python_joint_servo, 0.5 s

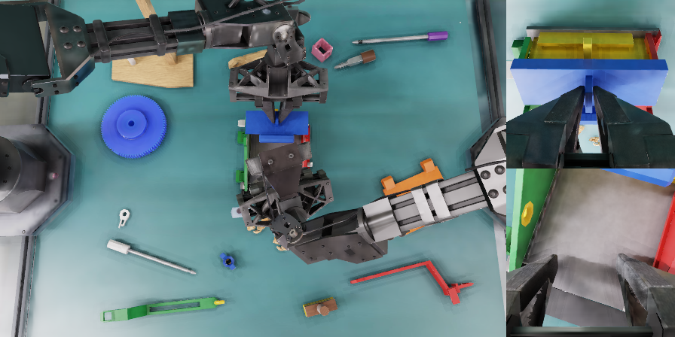R joints 18 33 10 -48 59 120, 4 -11 21, 62 20 -76, 28 -96 -3, 43. L joints 18 36 -14 -14 76 -65, 100 -15 76, -29 1 -96, -3 -100 0, 4. Camera -156 -7 792, 22 4 -97, 0 -100 -5
right.servo_j([0.312, 0.580, 0.167, -0.829, 1.030, 2.088])
right.gripper.move(0.043)
left.servo_j([0.306, 0.625, -0.246, -0.252, 1.320, -1.139])
left.gripper.move(0.004)

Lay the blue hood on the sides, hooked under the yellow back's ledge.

right.servo_j([0.306, 0.593, 0.180, -0.831, 1.012, 2.072])
right.gripper.move(0.044)
left.servo_j([0.304, 0.615, -0.225, -0.260, 1.308, -1.133])
left.gripper.move(0.000)
